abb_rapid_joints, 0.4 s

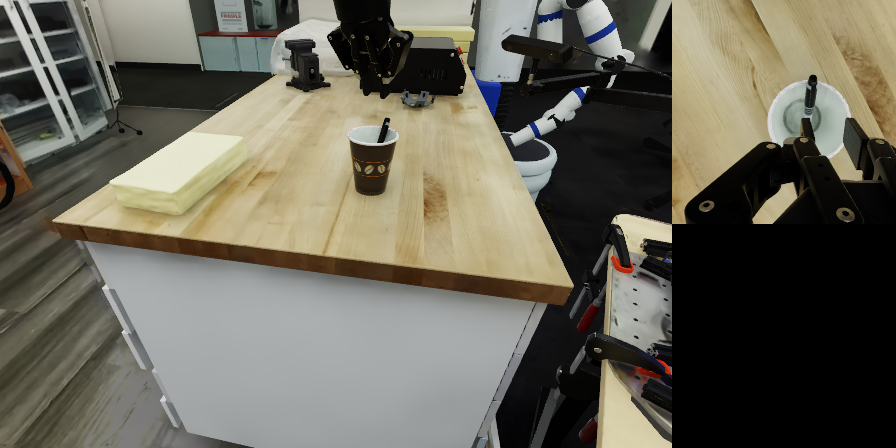R joints 15 10 2 -106 -19 107 -60, 568 96 188, -4 -34 -94, -99 11 0, 30. Camera 290 626 333, 46 -68 -57, -83 -56 -1
MoveAbsJ [14.8,10.0,2.3,-105.5,-19.0,106.9,-60.4], vmax, fine, tool0;
g_MoveTo 29.8;

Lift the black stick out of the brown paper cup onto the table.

MoveAbsJ [13.0,8.7,1.3,-112.0,-20.6,114.2,-65.1], vmax, fine, tool0;
g_MoveTo 29.9;
